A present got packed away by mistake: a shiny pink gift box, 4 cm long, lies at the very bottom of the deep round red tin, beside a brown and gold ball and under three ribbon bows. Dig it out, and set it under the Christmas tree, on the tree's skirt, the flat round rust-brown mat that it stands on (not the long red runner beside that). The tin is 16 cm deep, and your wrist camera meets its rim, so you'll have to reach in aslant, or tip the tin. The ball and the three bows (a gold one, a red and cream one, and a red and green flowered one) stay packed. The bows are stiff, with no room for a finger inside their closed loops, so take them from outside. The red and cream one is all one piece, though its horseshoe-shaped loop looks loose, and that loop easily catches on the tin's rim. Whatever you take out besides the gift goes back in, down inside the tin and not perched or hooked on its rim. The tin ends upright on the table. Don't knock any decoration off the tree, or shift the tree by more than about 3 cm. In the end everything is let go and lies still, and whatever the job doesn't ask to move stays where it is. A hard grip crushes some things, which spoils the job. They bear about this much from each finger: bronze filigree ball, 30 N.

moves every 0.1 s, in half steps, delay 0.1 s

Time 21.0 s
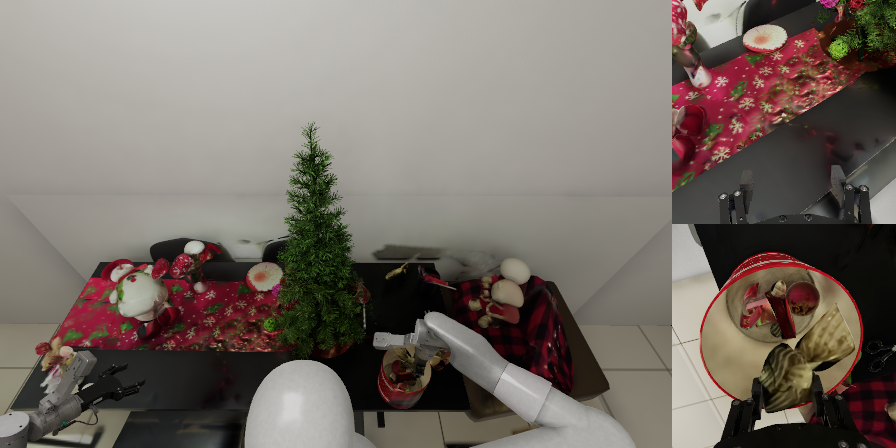C546 R562761349502600508519491598043e614679286 L362737336543557570585501447070e378701224

hold
hold
hold
R500500500500500500477
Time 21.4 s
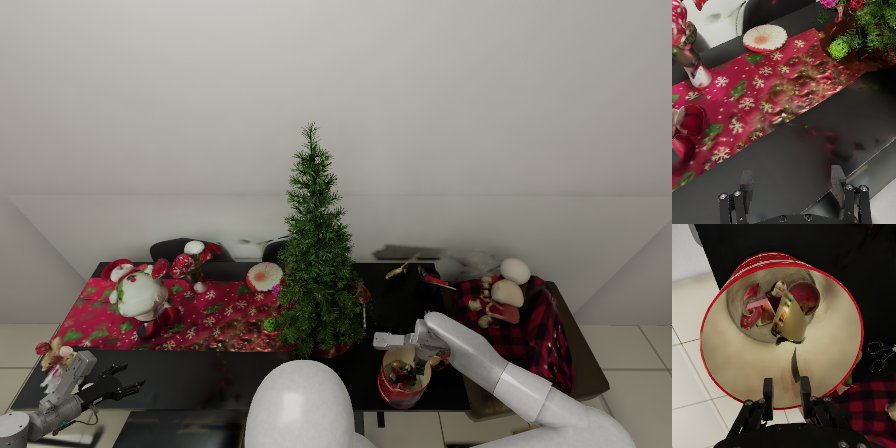C546 R562761349502600508519491598014e614679286 L362737336543557570585501447070e378701224

hold
hold
hold
hold
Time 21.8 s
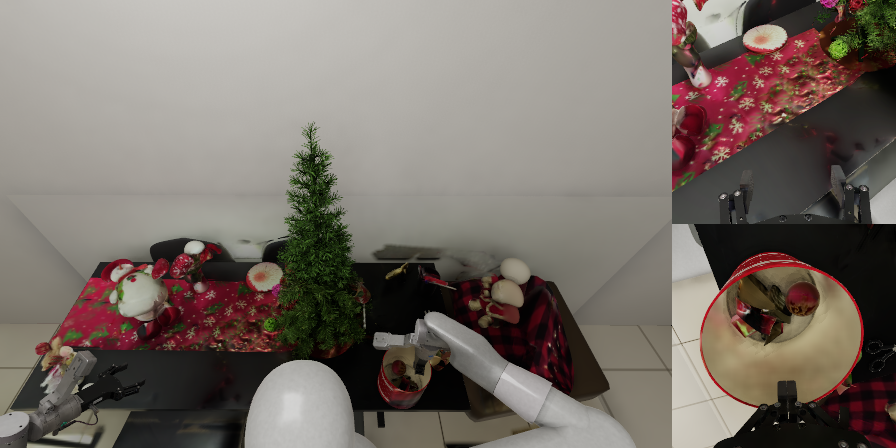C546 R562761349502600508519491598000e614679286 L362737336543557570585501447070e378701224

hold
hold
R516494518510496501500
R533486533520494502500
R562486544528492507500
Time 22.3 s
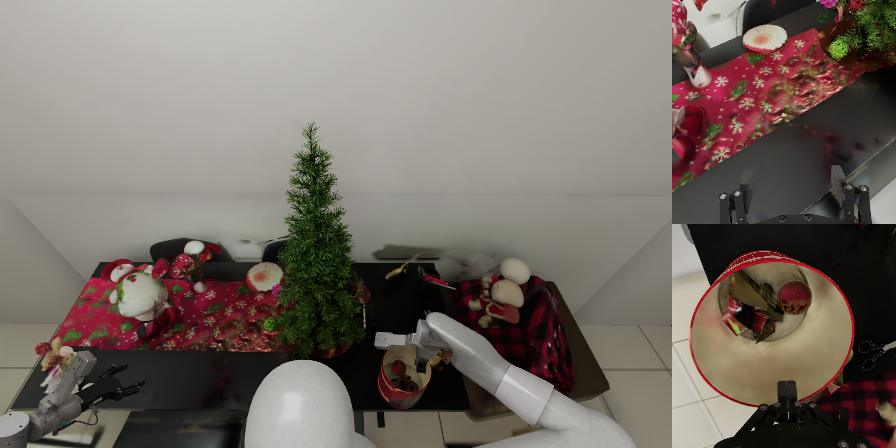C546 R564760352502599514516486598000e615682283 L362737336543557570585501447070e378701224

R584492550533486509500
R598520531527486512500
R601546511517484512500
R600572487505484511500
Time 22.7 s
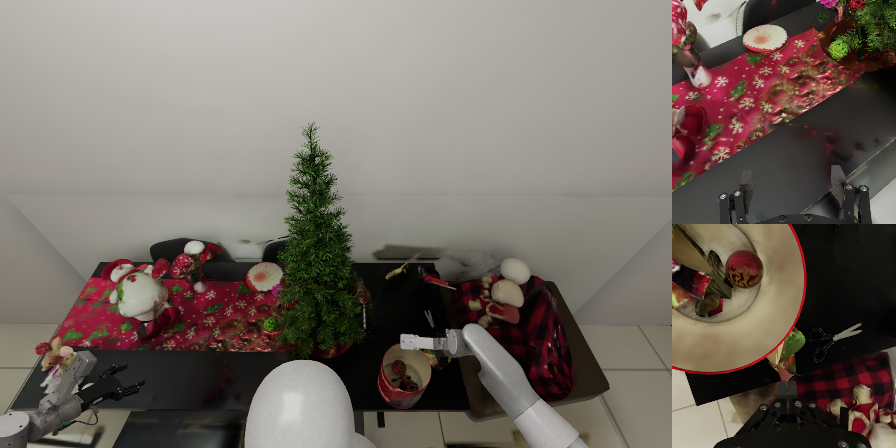C546 R581761361494594534504467594000e618696266 L362737336543557570585501447070e378701224

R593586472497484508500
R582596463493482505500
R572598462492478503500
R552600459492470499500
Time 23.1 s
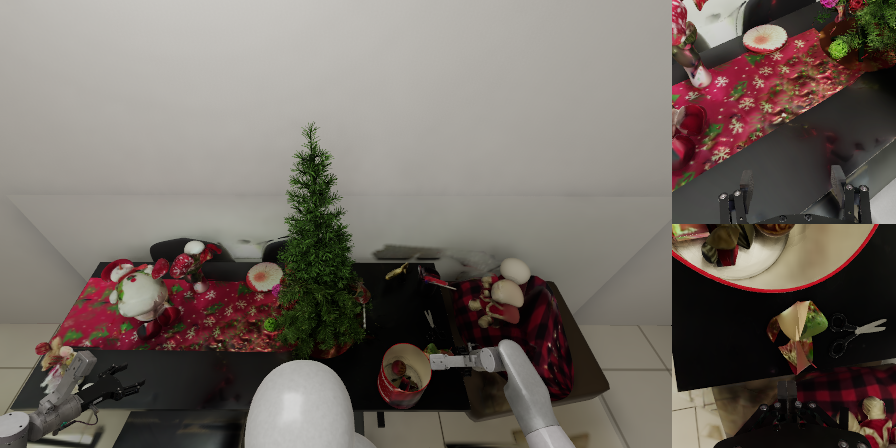C546 R599778357484593532490466594000e616705256 L362737336543557570585501447070e378701224

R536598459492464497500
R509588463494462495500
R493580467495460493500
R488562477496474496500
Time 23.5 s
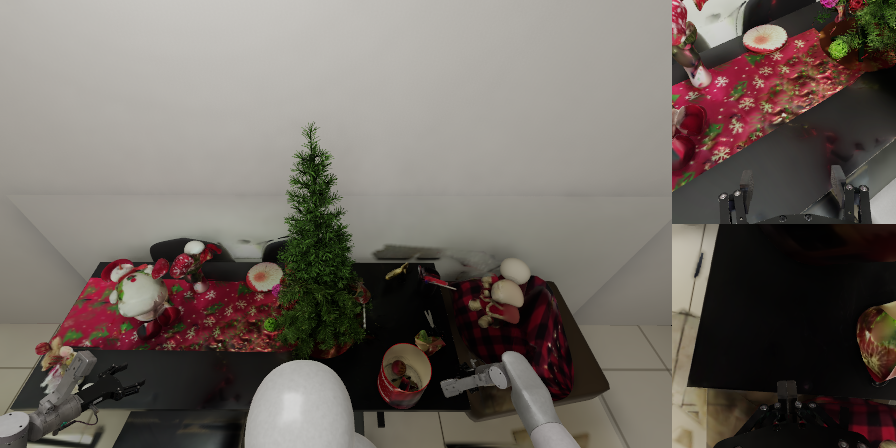C546 R603797350478594525465469588000e617701260 L362737336543557570585501447070e378701224

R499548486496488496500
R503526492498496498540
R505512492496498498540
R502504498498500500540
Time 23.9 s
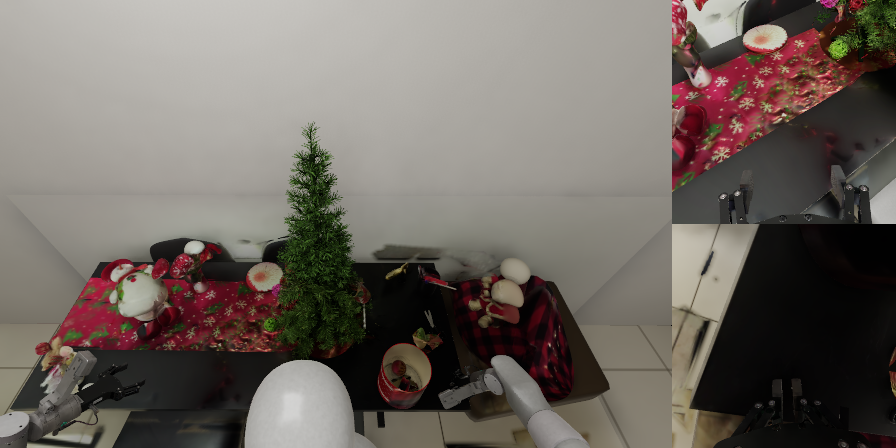C546 R602804348478595522456470585019e618695268 L362737336543557570585501447070e378701224

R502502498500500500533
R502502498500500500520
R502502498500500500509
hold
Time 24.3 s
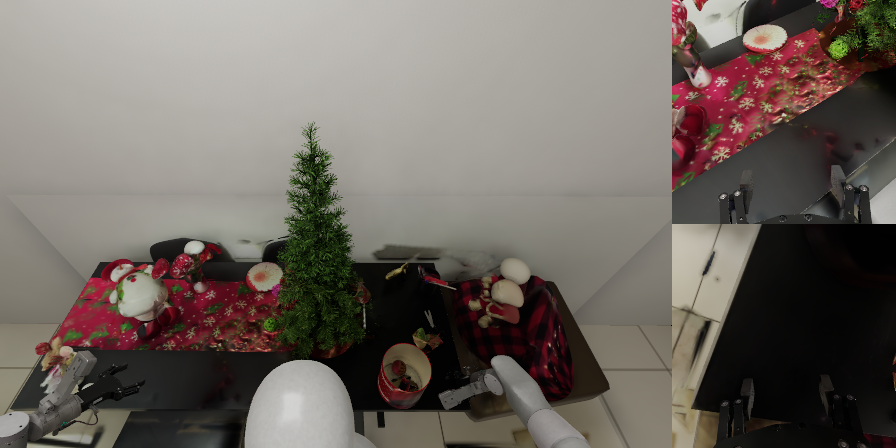C546 R602805348478595521456471585060e618695268 L362737336543557570585501447070e378701224

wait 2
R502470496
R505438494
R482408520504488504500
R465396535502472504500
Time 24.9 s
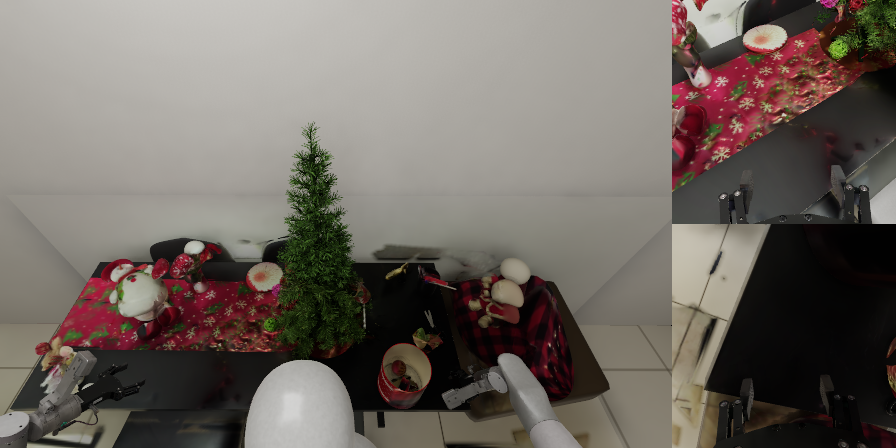C546 R602797346477596519454473584061e618700262 L362737336543557570585501447070e378701224

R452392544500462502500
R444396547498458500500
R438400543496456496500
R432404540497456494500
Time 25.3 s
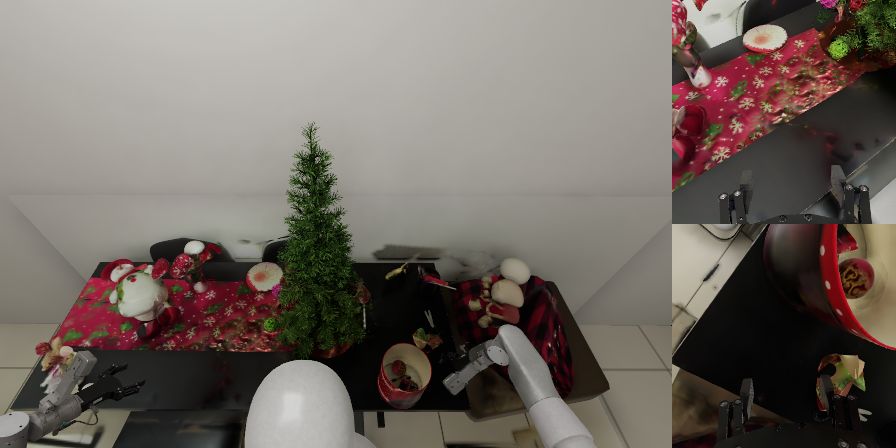C546 R591776353471595510434472570061e618693270 L362737336543557570585501447070e378701224

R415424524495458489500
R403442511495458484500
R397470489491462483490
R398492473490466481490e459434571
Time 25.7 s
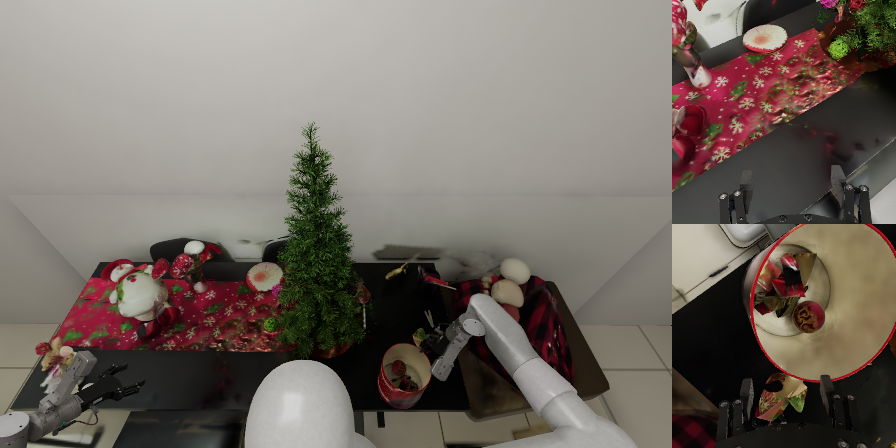C546 R573762357476597498415480549060e614679285 L362737336543557570585501447070e378701224

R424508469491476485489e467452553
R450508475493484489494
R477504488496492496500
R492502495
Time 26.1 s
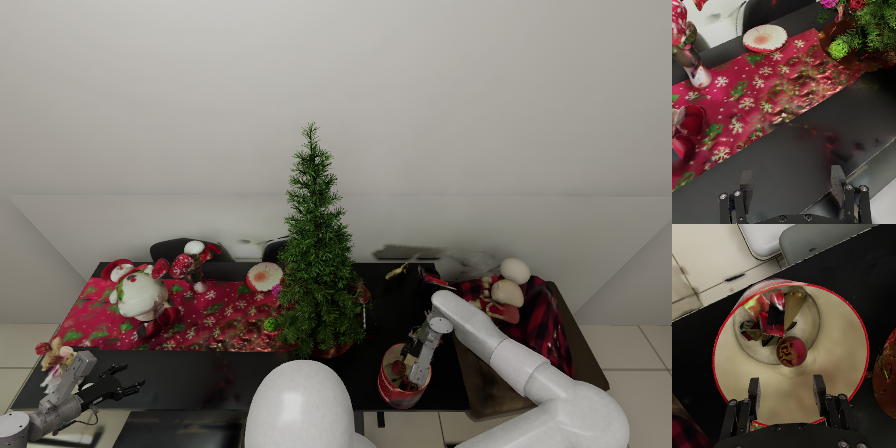C546 R560763352486598490407490537048e608670294 L362737336543557570585501447070e378701224

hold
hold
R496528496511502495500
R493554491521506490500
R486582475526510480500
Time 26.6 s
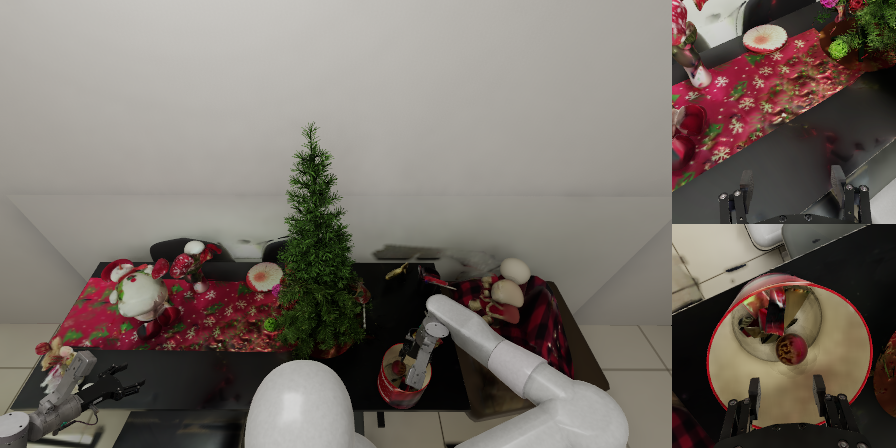C546 R559766353489599496407491536048e608671295 L362737336543557570585501447070e378701224

R487598469529514470500
R489592463511510467500e478524562
R499578466495508465500e460532589
R502566480494506481500
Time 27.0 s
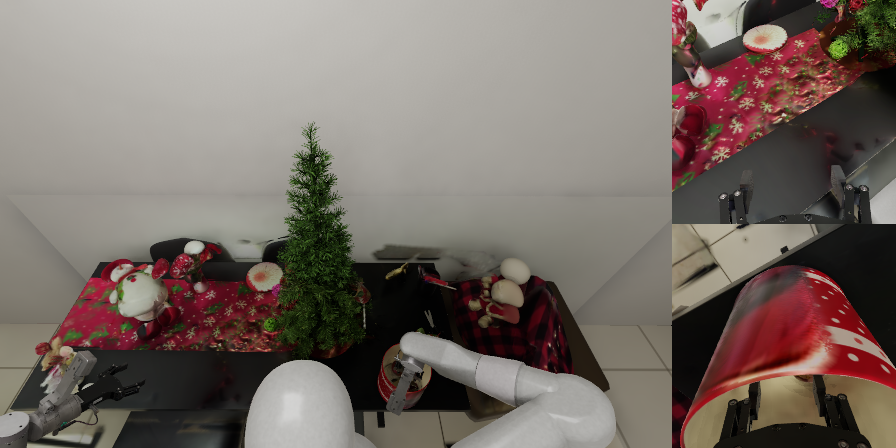C546 R558783349512599512411505545048e607675300 L362737336543557570585501447070e378701224

R503556488494500495500
R506530497496500498460
R502512496498500498460e506524499
R500504500500500500466e509520493
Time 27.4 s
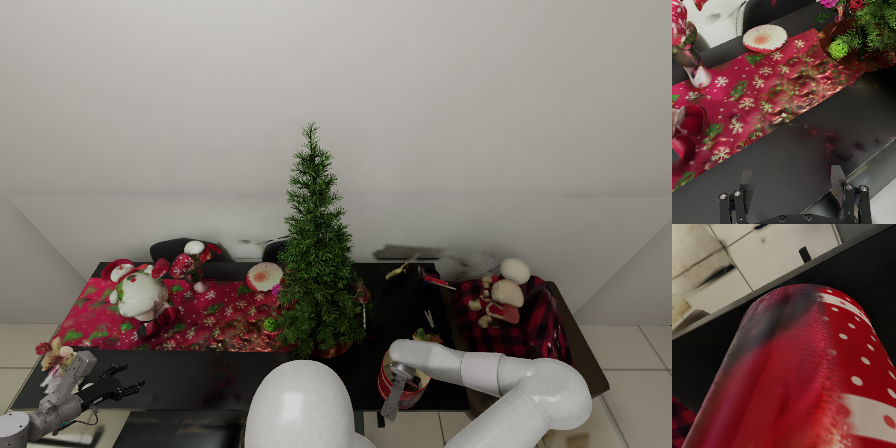C546 R559792348517598509412511546032e604680308 L362737336543557570585501447070e378701224

R500504496498502502473
R502502498500500500474
R502502498500500500474
hold
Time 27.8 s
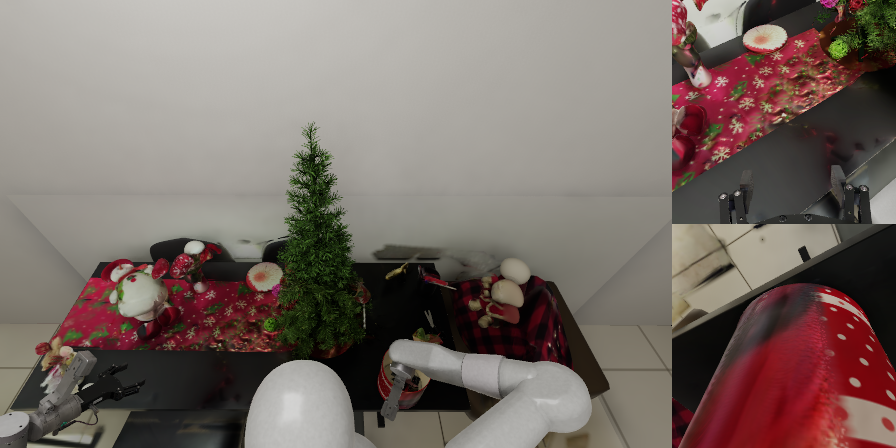C546 R559792348517598510412511546028e605682307 L362737336543557570585501447070e378701224

hold
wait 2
R500478500
R498454502
R495424516507498509490
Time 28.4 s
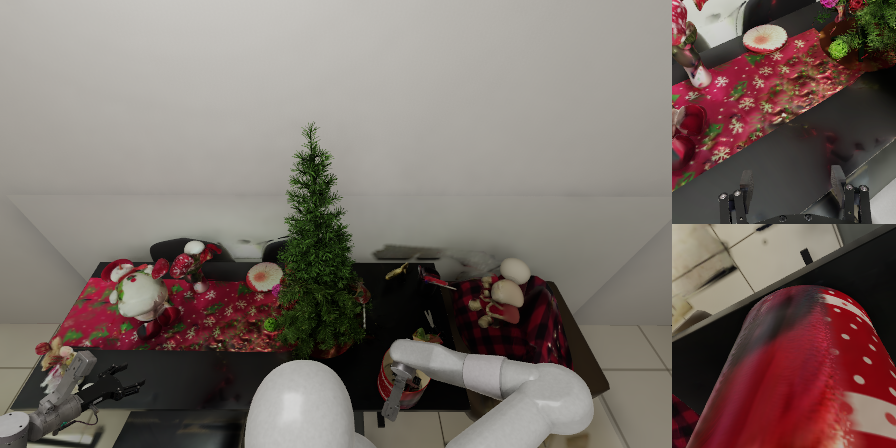C546 R559790347517598508412512546027e606682305 L362737336543557570585501447070e378701224

R492406525514498519490
R493390537523500532490
R492382545528500541490
R492380541527502537490
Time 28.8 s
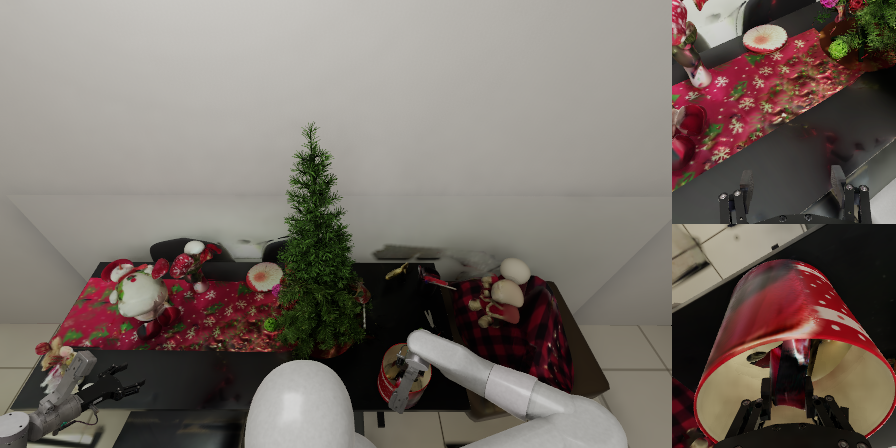C546 R557771351501598517410493544027e613682289 L362737336543557570585501447070e378701224

R495378538523504530490
R498402526517506516490
R501428516510506503490
R497462506
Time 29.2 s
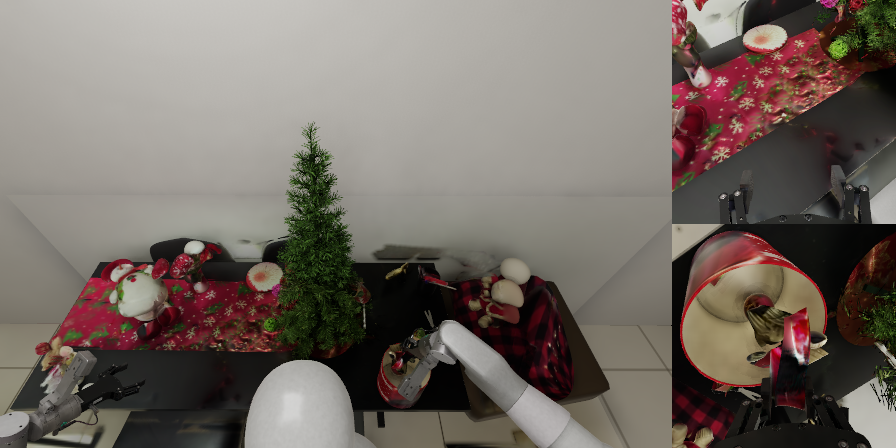C546 R556751356485594529415473544027e617688275 L362737336543557570585501447070e378701224

R499486506
hold
hold
hold
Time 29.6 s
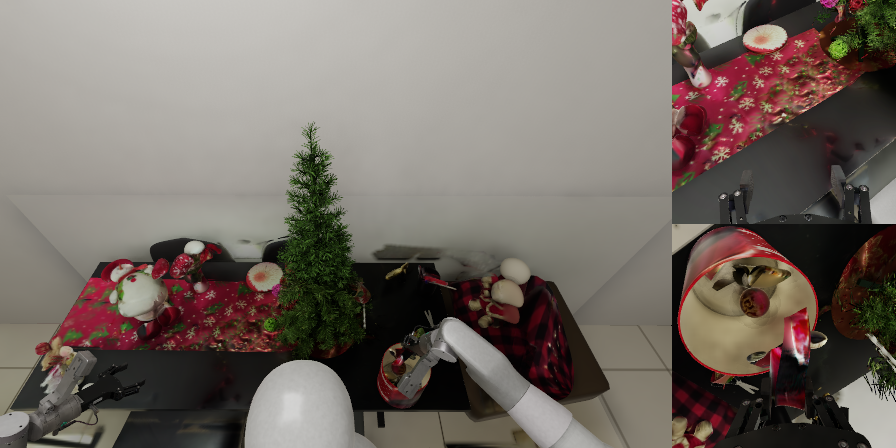C546 R556748356485594530415472544027e617688275 L362737336543557570585501447070e378701224

hold
hold
hold
hold
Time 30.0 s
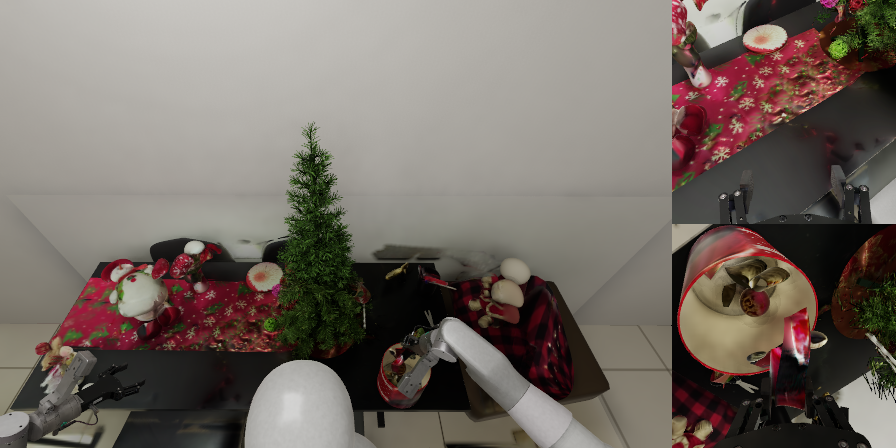C546 R556748357485594531415472544027e617688274 L362737336543557570585501447070e378701224

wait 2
R524494522506502503490
R550488543512504503490
R587494562516510501490
R610502570518512502490
R616540547514518497490
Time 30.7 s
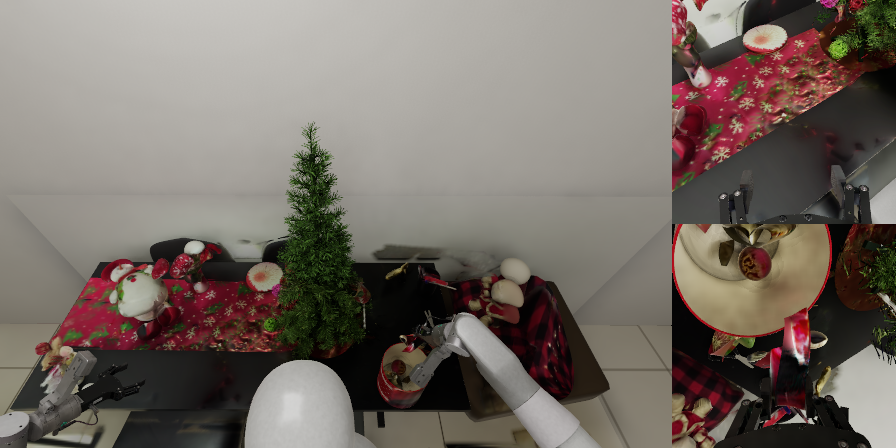C546 R569746367486590541416468543027e618691271 L362737336543557570585501447070e378701224

R617572521509522491490
R596600483499522488490
R580614461493522487490
R555622445491520489490
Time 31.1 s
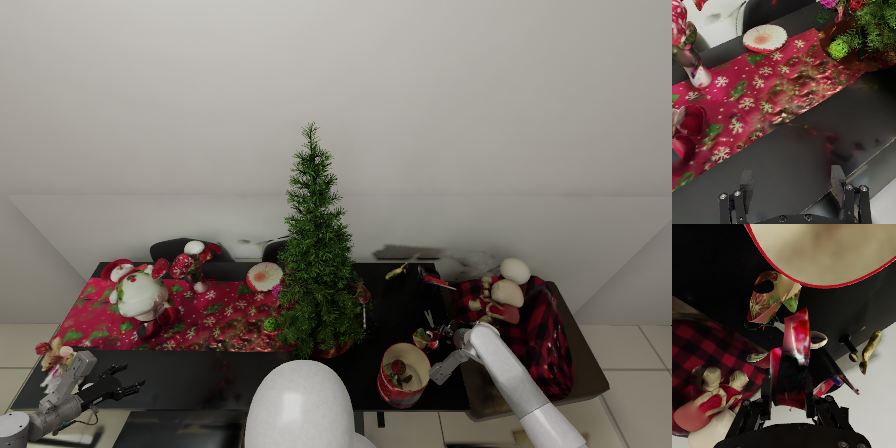C546 R591760371501588547420472553027e618697264 L362737336543557570585501447070e378701224

R544624436491518489490
R519618427491514493490
R499612422490510495490
R491588443494506497490
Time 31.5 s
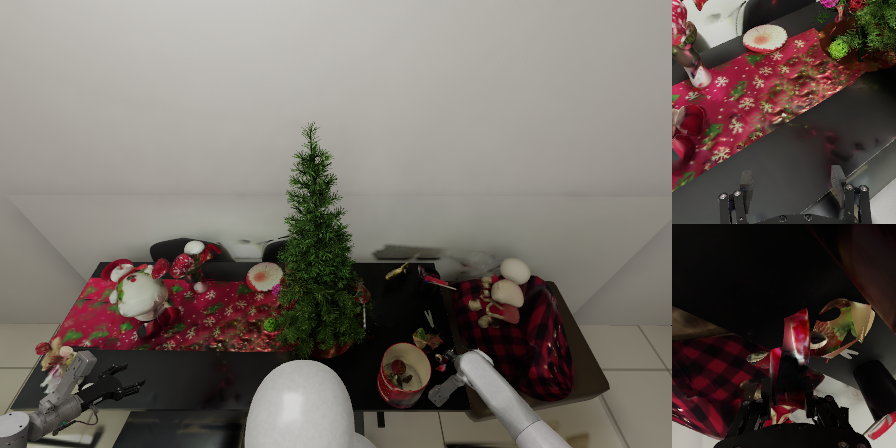C546 R599783359513589543425480564027e618700259 L362737336543557570585501447070e378701224

R491566465
R495536486498500500520
R499516492496498500520
R500504498498500500517
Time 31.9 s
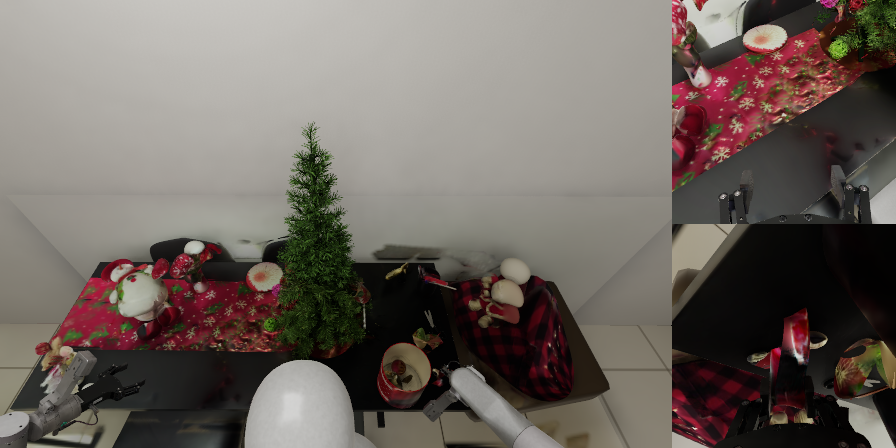C546 R597794354514590541426482565035e618699260 L362737336543557570585501447070e378701224

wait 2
R500502496
hold
R497470492498498502500
R493438485
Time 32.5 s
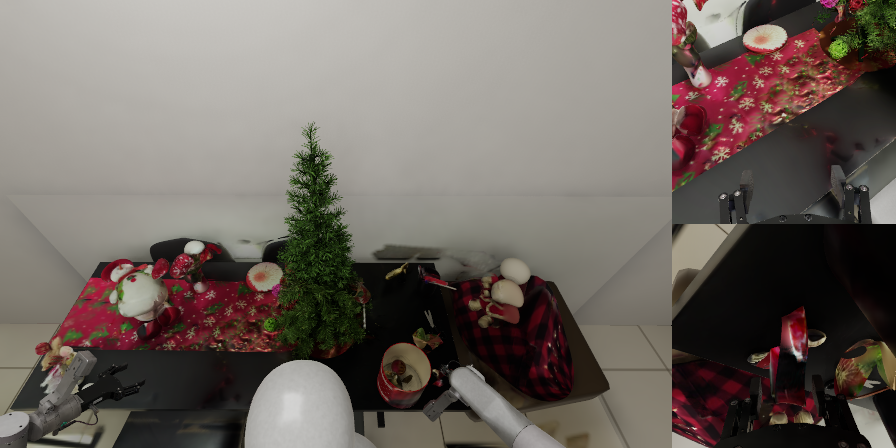C546 R597793353514591540426483565046e618699260 L362737336543557570585501447070e378701224

R479410510491486507500
R465402529481470512500
R457398550479462512500
R449404554477458512500
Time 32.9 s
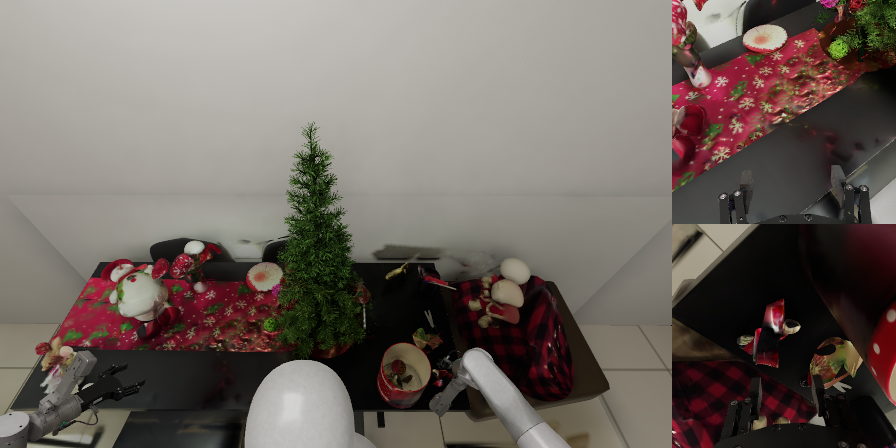C546 R591777353501596529418484555046e617699261 L362737336543557570585501447070e378701224

R431420552475456510505
R417436547475458508505
R408456536475458506500
R407470532475460506500
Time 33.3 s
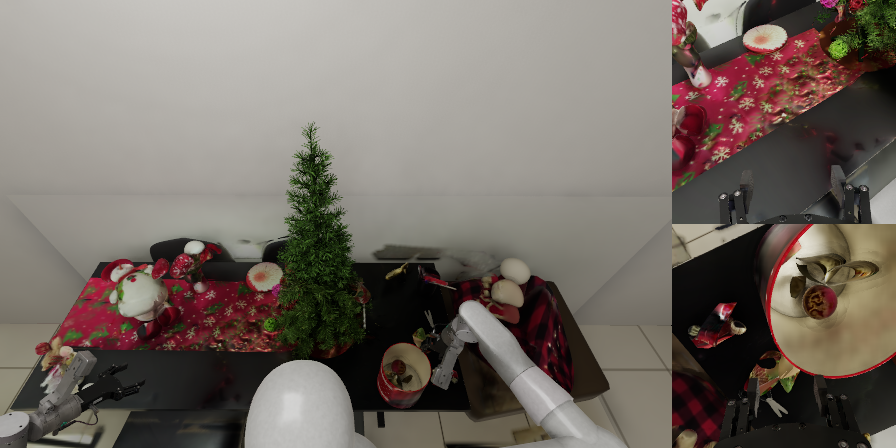C546 R575763361486599508406484531050e615684283 L362737336543557570585501447070e378701224

R428484524480472504500
R454490518486480503500
R479496508492490501500
R496500504
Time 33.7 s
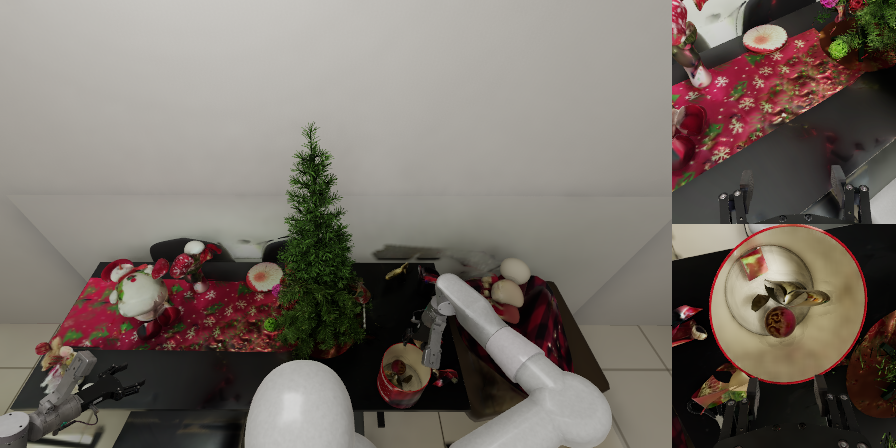C546 R562759365482598492403483516050e607675301 L362737336543557570585501447070e378701224

hold
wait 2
R496510482503490492500
R491518463505480486500
R483526442507470485500
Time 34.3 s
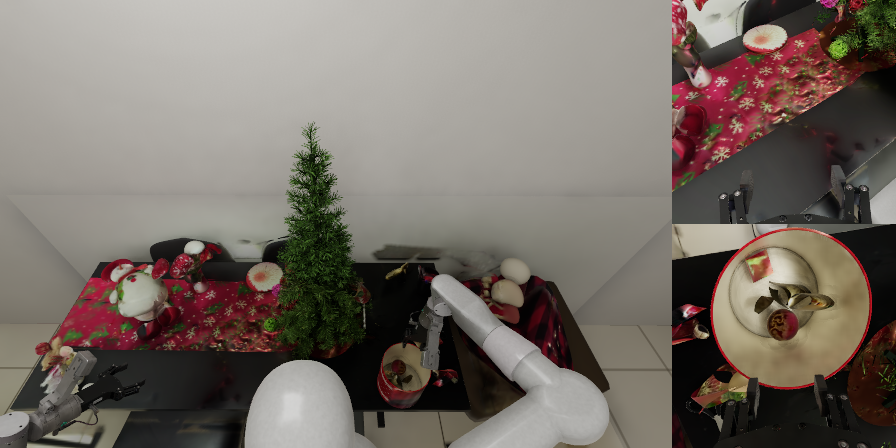C546 R562761363487599491401488510050e607675301 L362737336543557570585501447070e378701224

R480534434508464481500
R480554436503466484500
R485572442499470488500
R492590455493478493500
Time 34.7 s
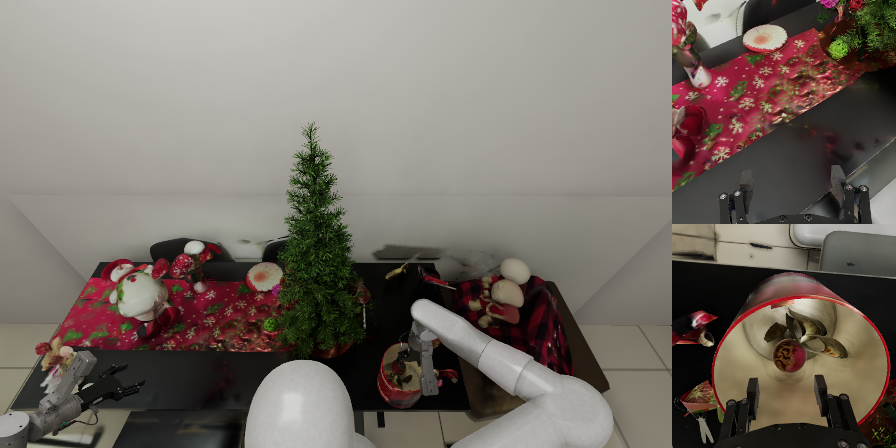C546 R559770351502600495401501486050e608678300 L362737336543557570585501447070e378701224

R495598465490484499500
R498602474488488499500
R500602476488490501500
R502588478490494501500
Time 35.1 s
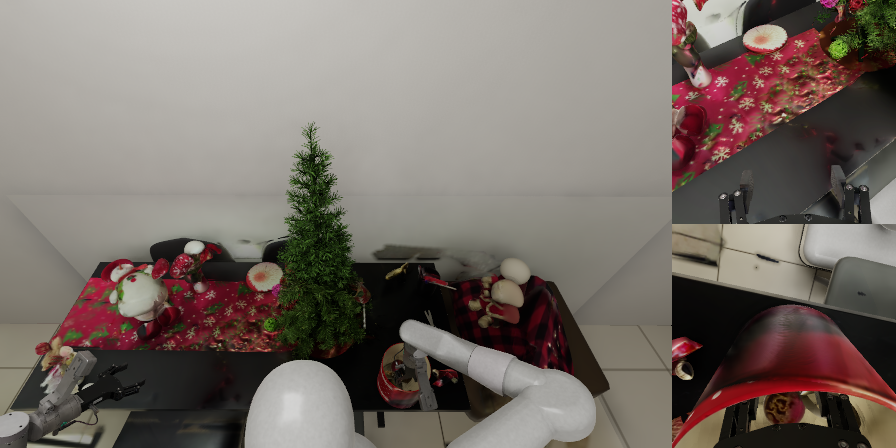C546 R559789346505599490403502475050e607685305 L362737336543557570585501447070e378701224

R504574476492498499500
R502554482e486506521
R500540482e489500515
R503518494500498500460
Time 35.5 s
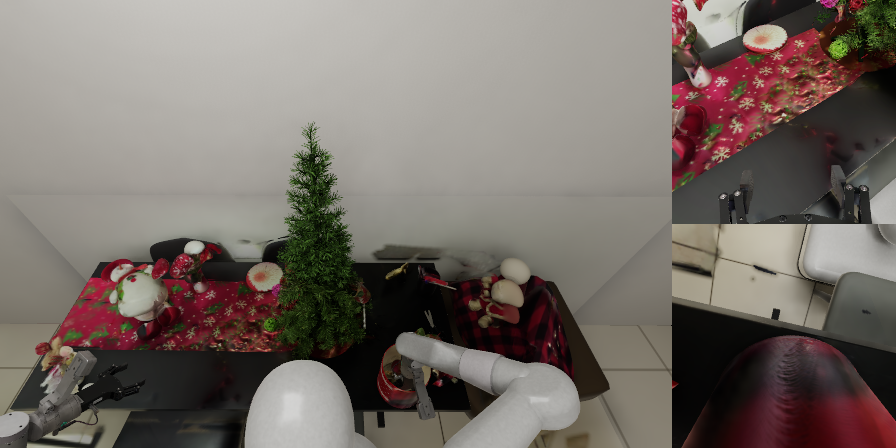C546 R560803342505599486404501473050e604689310 L362737336543557570585501447070e378701224

R500506498500500502460
R500502500500500500462
R498500500500500500467
R500500500500500500467
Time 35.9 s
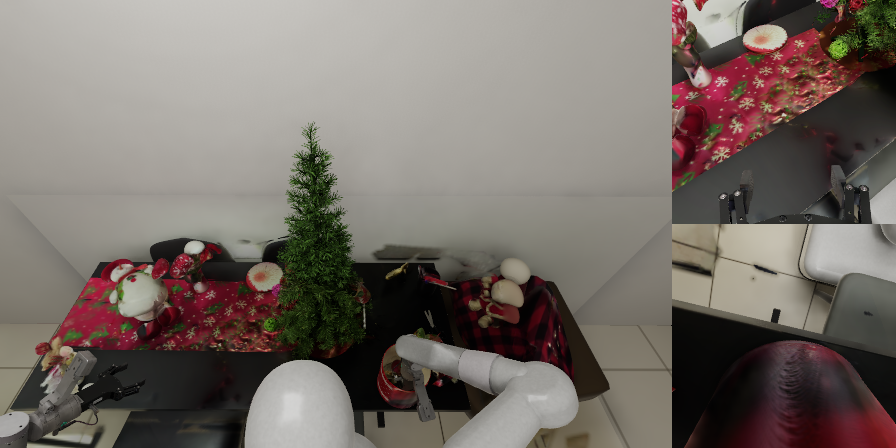C546 R560805342505599487404501472035e604689310 L362737336543557570585501447070e378701224

R500500500500500500467
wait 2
R497472508500502500490
R495442516502504500490
R493408528510516499490
R493388532516530497490
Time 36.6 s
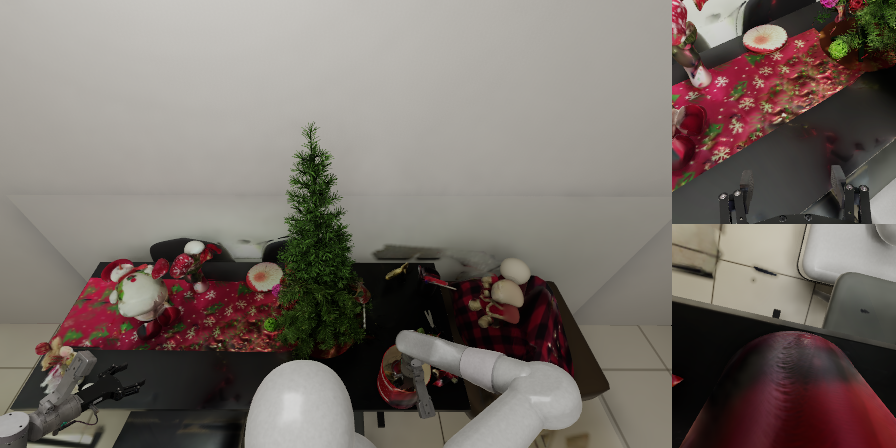C546 R559797343505599486403501476035e605686308 L362737336543557570585501447070e378701224

R493380535518536498490
R491378533518538500490
R481388532515542515490
R471398530513544531490
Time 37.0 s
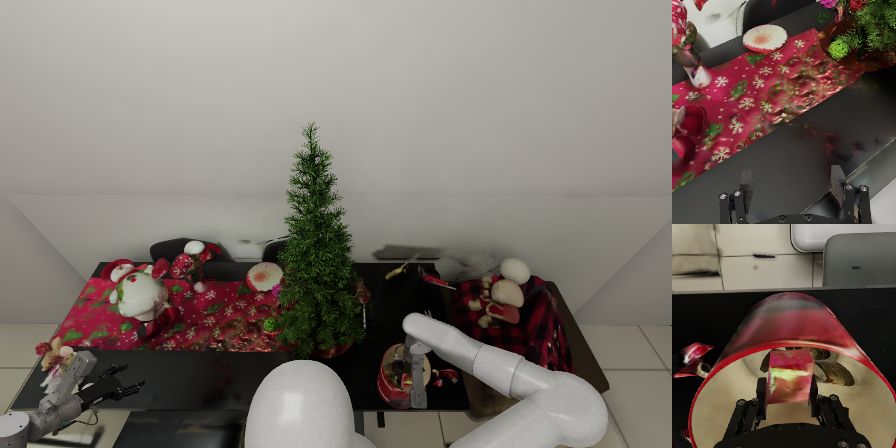C546 R556775347501600494400502504035e608679299 L362737336543557570585501447070e378701224

R466418525508548547490
R458436520505548559490
R461452513502550562490
R461460507500552564490
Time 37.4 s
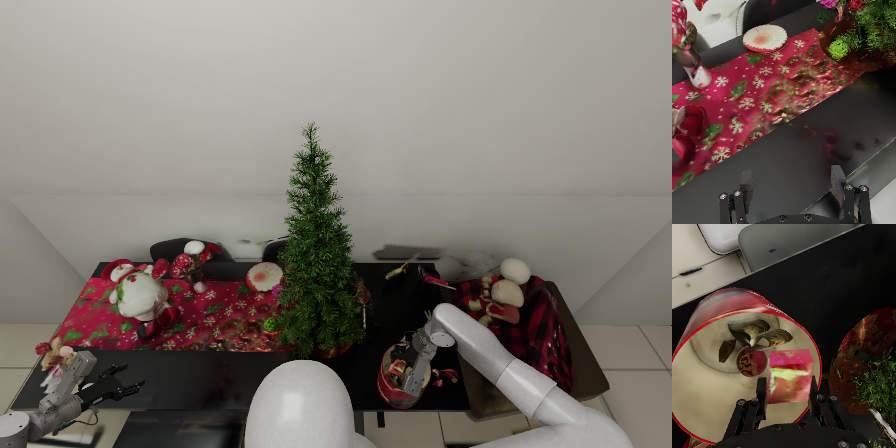C546 R548759351466594503413467536035e615683284 L362737336543557570585501447070e378701224

R460472498498554566490
R463482493496554564490
R465496483492554564490
R464504479490554565490
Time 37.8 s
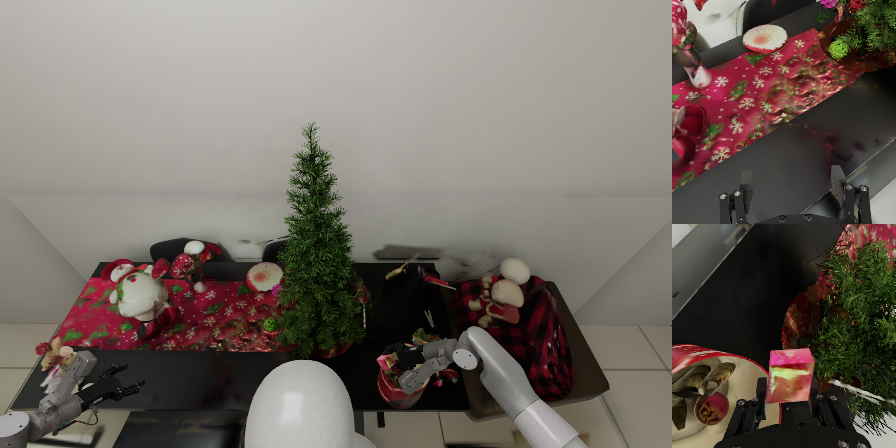C546 R539753352431569522456436563035e618696265 L362737336543557570585501447070e378701224

R466516473488554565490
R469524467486554563490
R469530463484554563490
R469530465482554563490e456546414
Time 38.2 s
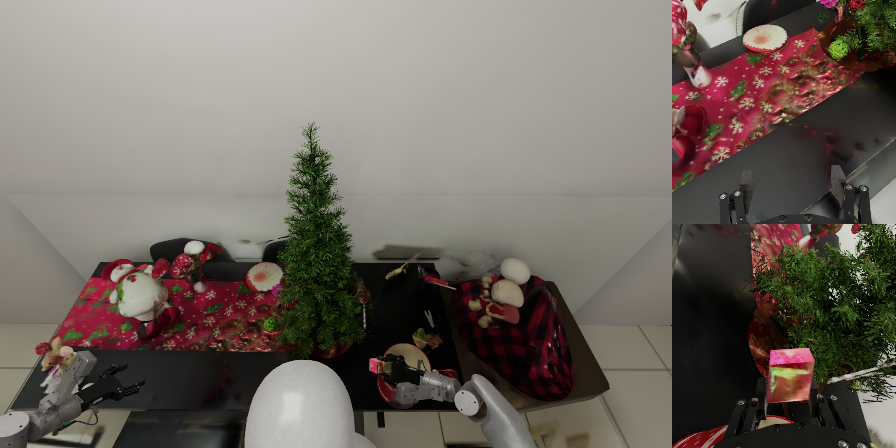C546 R532756347420536549516434573035e613707244 L362737336543557570585501447070e378701224

R467536469480554560490e451556425
R464534479482554561490
R456540494477552552490
R451548512472552546490
